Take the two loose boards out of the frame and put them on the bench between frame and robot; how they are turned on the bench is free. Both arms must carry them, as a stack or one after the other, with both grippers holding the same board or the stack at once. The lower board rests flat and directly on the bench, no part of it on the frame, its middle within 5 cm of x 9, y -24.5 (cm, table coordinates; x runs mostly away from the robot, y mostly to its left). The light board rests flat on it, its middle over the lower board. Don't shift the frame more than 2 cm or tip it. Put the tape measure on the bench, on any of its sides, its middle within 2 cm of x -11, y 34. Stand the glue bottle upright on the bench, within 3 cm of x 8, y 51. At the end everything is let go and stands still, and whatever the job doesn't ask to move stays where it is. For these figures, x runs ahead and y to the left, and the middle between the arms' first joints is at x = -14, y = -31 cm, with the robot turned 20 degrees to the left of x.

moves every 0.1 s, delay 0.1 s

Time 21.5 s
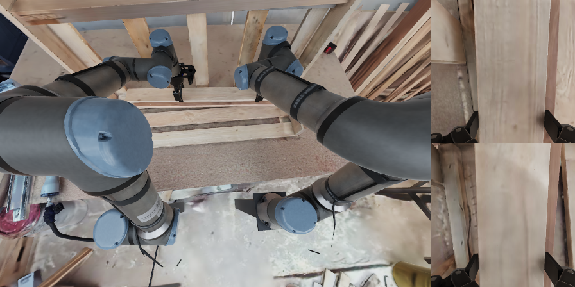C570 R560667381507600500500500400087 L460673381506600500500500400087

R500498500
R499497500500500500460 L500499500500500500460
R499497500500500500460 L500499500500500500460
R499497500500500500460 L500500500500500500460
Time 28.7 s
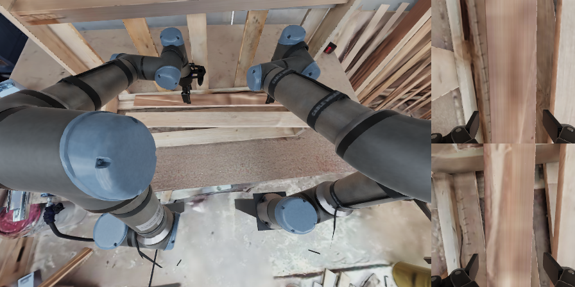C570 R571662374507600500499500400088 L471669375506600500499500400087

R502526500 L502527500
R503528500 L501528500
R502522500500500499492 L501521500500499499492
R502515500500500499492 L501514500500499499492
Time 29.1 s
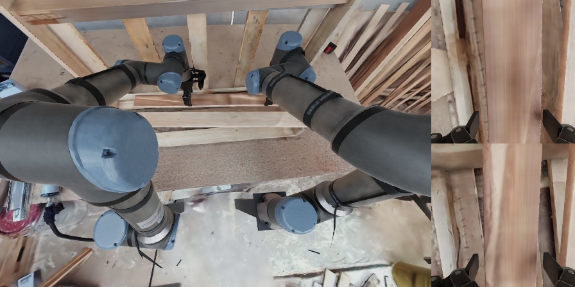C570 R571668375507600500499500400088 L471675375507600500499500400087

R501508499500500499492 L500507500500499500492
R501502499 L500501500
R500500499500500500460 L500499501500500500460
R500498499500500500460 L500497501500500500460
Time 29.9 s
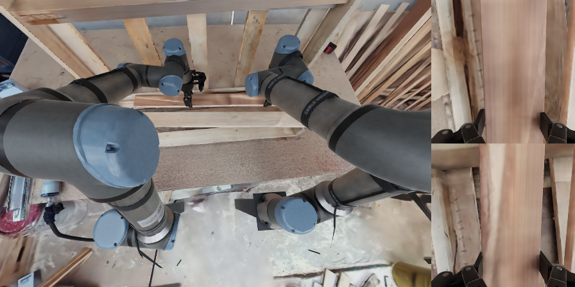C570 R571670374507600500499500400073 L472677375507600500500500400073

R499499500500499500460 L500498501500500500460
L500498501
L500498501
L500498501
L500498501
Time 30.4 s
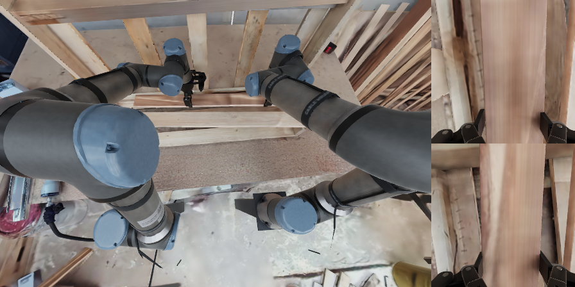C570 R571669374507600500499500400073 L472677375507600500500500400073

R499490500 L499487500
R499480499 L499477500
R497474491500500501490 L497469489500500501490
R496471482501499502490 L495464479
R492477467 L492469462500499502490
R490484455500498502490 L490475446500498502490
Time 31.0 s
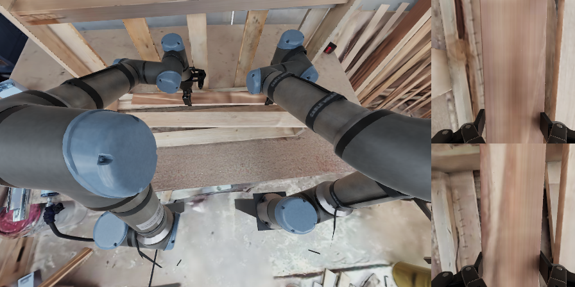C570 R571663372506600500500500400073 L471670372507600500500500400073

R487491440500497502490 L487481429500497502490
R484495430500496502490 L485485417500496502490
R482498423500496503490 L482488409500496502490
R480500419500496503490 L480489404501496502490
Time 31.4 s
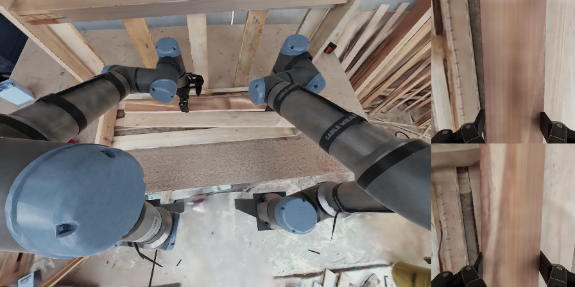C570 R568660357505600500502500400073 L468665355505600499502499400073

R477502417500496503490 L477492402501496502490
R474504416500496503490 L475494402501496502490
R471506415500496502490 L472497402500496502490
R468508414500497502490 L469499403500497502490
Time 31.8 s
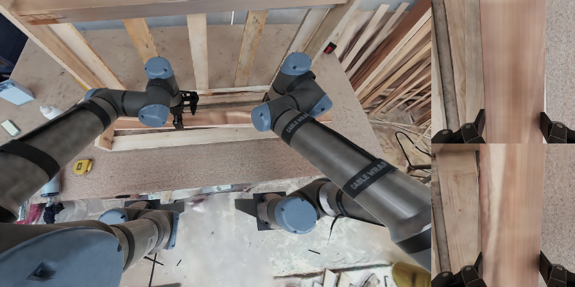C570 R563660337503600501506500400073 L463663331503600500506500400073

R465509414500497502490 L467501403500497502490
R464510414500497502490 L465503404500497502490
R465512419500497502490 L466505409500497501490
R466513423499497502490 L468508414
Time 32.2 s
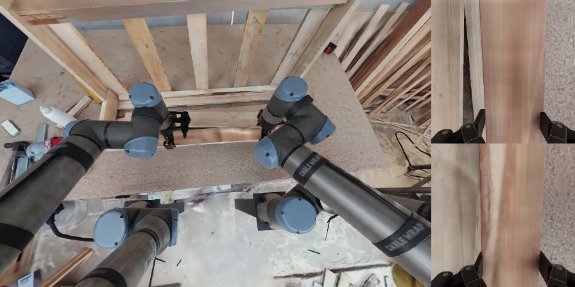C570 R555662316501600501508501400073 L455663308501600500508500400073

R471525435 L472521427500498501490
R475537444 L477533438
R483552460 L484549457
R488564474 L490561472
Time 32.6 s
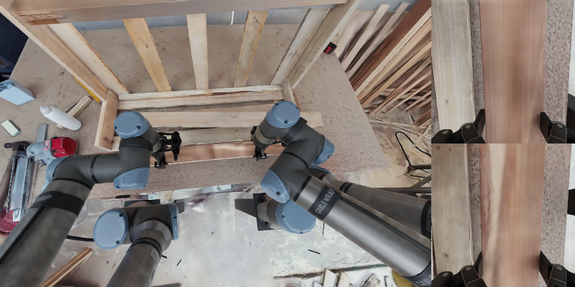C570 R548668301500600500510500401073 L448669290500600500510500400073

R493565485 L494563484
R496563492 L497561492
R498551496 L499550495
R499540497 L500539497
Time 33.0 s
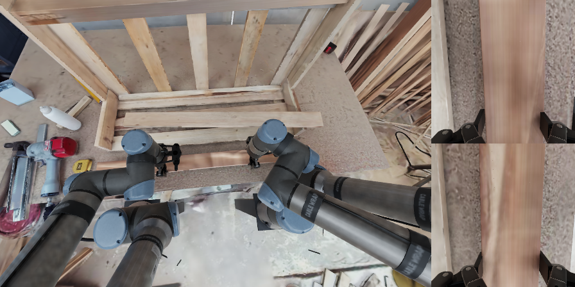C570 R547683297500600500510500401073 L447684287500600500510500401073

R500527498 L501526498
R500516499 L501515499
R500509499 L501508500
R500505499 L501504500
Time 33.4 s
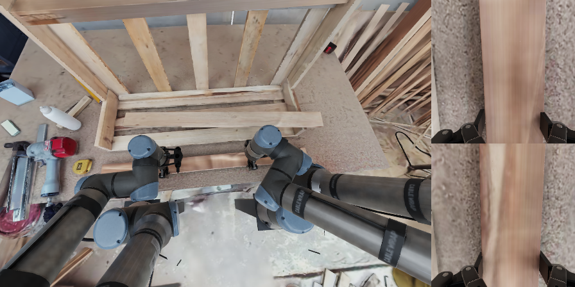C570 R546689297500600500510500401073 L447690286500600500510500401073

R500503499
hold
hold
hold
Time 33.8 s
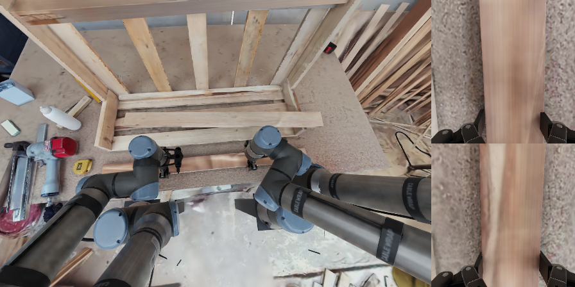C570 R547690297500600500510500401073 L447690286500600500510500401073

hold
hold
R500499500500500500515 L500499500500499500514
R500499500500500500515 L500499500500499500514
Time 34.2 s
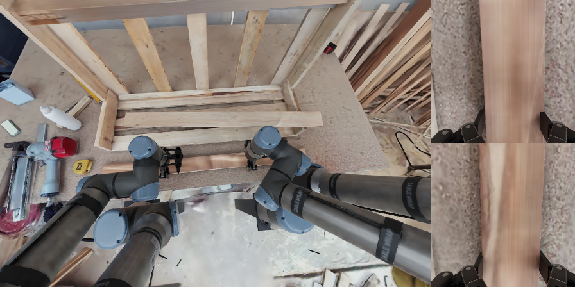C570 R547690297500600500510500401073 L447690286500600500510500401073

R500499500500500500515 L500499500500499500514
R500499500500500500515 L500499500500500500514
R500499500500500500515 L500499500500500500514
hold
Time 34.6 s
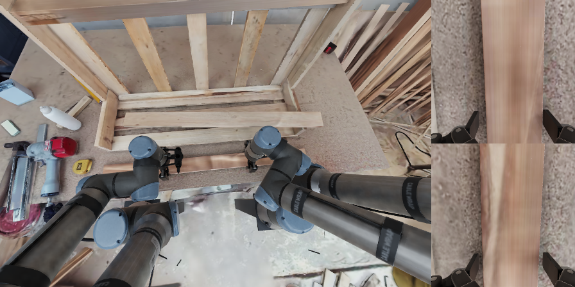C570 R547690297500600500510500401088 L447690286500600500511500401086

hold
hold
hold
hold
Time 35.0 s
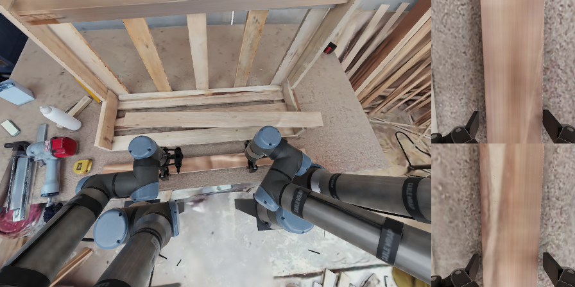C570 R547690297500600500510500401088 L447690286500600500510500401087

hold
R499489501 L500489500
R500478500 L500478500
R501464504 L501466505
R502452508 L502458510
R505443518 L505456522
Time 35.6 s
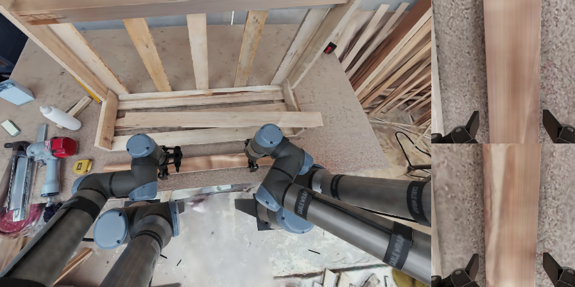C570 R546684297500600500510500401088 L447684287500600500510500401087

R508437526 L507456533
R511436537 L511459547
R514437546500501499500 L513463558500501499500
R516452555500502498500 L515473569500502498500
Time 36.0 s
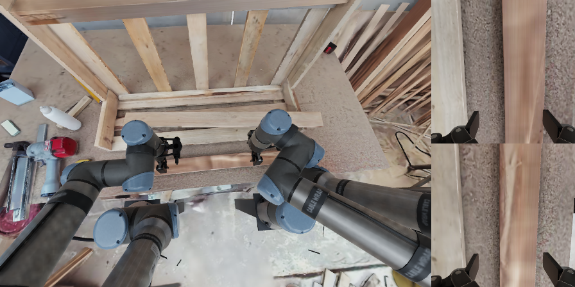C570 R548669304500600500510500401088 L449674296500600500510500401087

R518466561500504497500 L517482576500504497500
R519481565500505496500 L518491581500505496500
R520492567500506496500 L519497584500506495500
R520498568500506496500 L519501585500506495500
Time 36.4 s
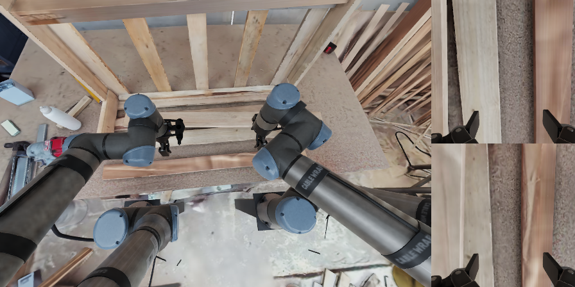C570 R552661319503600500507500400088 L452669314502600500507500400087

R520502568500506496500 L520504585500506495500
R519504565500506496500 L519505581500506495500
R518504562500506496500 L518505577500506495500
R515504551500505496500 L515505564500505496500
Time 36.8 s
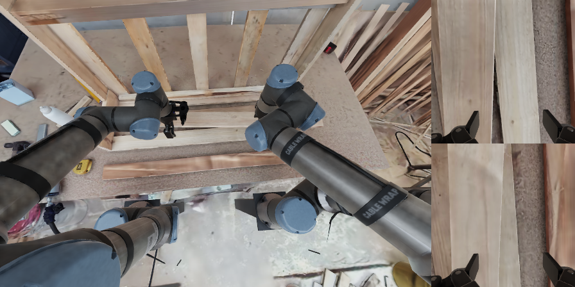C570 R556661335506600500502500400088 L456670334506600500502500400087

R512504541500504497500 L512504551500504497500
R509503527500502498500 L508503534500502498500
R506502517 L505502520
R503501509 L503502510
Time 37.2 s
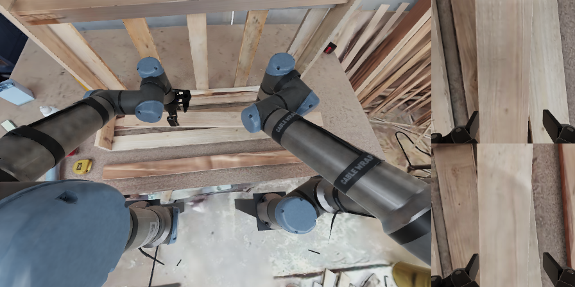C570 R558662344508600500499500400088 L459670346509600500499500400087

R502501505 L502502505
R501501502 L501502502
hold
hold
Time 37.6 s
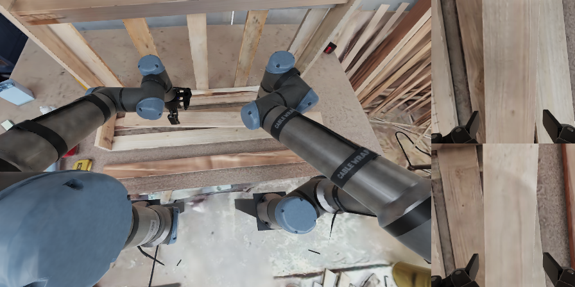C570 R559662345509600500499500400088 L459671347509600500499500400087

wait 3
R501508499 L500507498
R501515499 L501514497
R502522498 L501520498
R503527498 L502525498
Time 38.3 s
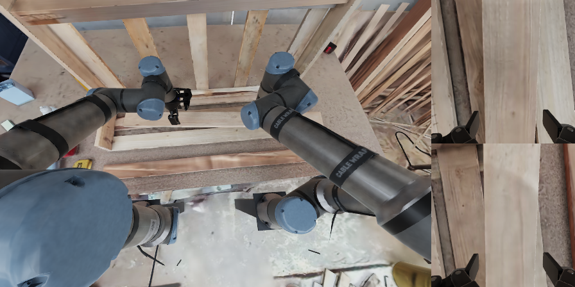C570 R559664346508600500499500400088 L459673347509600500499500400087

R503528498 L502527499
R503528499 L502528499
R502521499 L502521499
R502514499 L501514499
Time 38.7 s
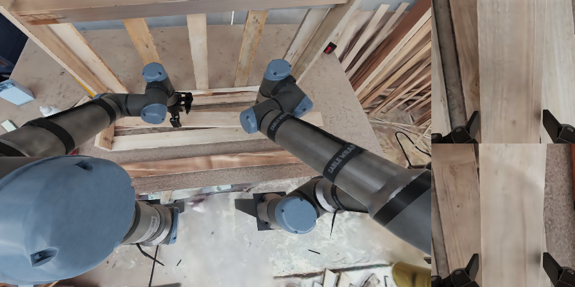C570 R559670345508600500499500400088 L460679347509600500499500400087

R501507499 L501507499
R501503499 L501502500
R500500499500500500460 L500500500500500500460
R500500499500500500460 L500499500500500500460
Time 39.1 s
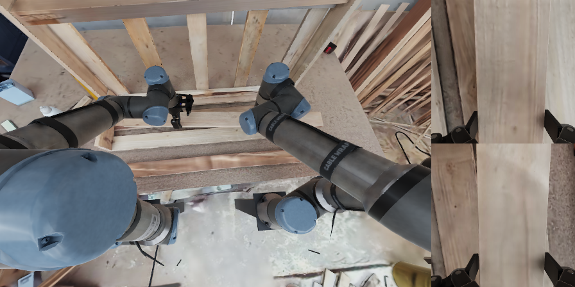C570 R559672345508600500499500400088 L460681347509600500499500400087

R500499499500500500460 L500499500500500500460
hold
R500499499500500500460 L500499500500500500460
R500499499500500500460 L500499500500500500460
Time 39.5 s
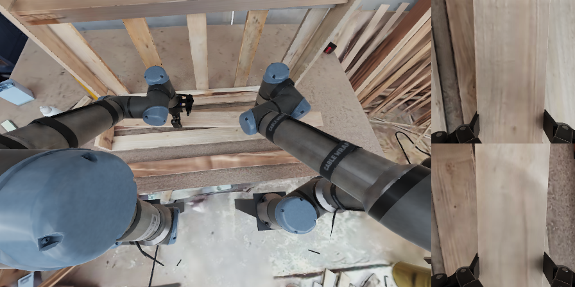C570 R560672345508600500499500400081 L460681347509600500499500400081

R500489499500500500460 L500487499500500501460
R500479498 L500476498
R498472491500500501490 L497466488
R496467484500499502490 L495460478500499502490
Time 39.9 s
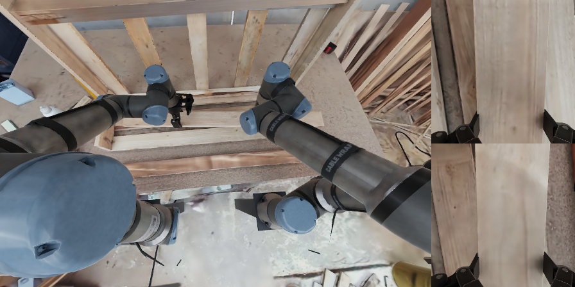C570 R560669345509600500499500400081 L460677346509600500499500400081

R492472470500497503490 L492462459500497503490
R490476458500496504490 L489465443500496504490
R486483444500495504490 L486471425500495504490
R483488434500494504490 L483475413500494504490
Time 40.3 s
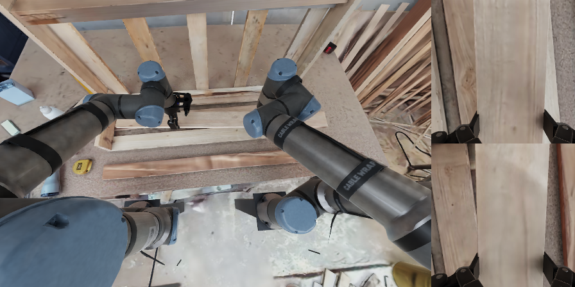C570 R558663337506600500501500400081 L458668336506600500501500400081

R479495426500494504490 L480482405500494504490
R477500421500494504490 L477489401500494504490
R475505420500495504490 L476496401500495503490
R474509420500495503490 L475501403500495503490
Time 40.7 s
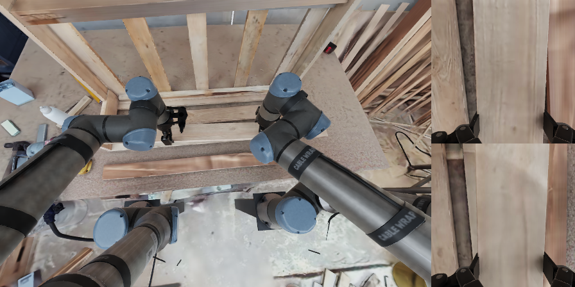C570 R554661319503600500506500400081 L454663313503600500506500400081

R476516428500496503490 L477510413500496502490
R478523435500497502490 L479518423500497502490
R484538452 L485535443
R488550466 L489549460
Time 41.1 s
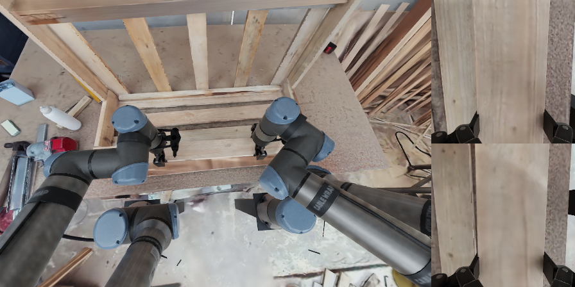C570 R548665302501600500510500400081 L449666292501600501509500400081

R493557480 L493556476
R496559489 L496559487
R498550494 L498551493
R499541497 L499542496
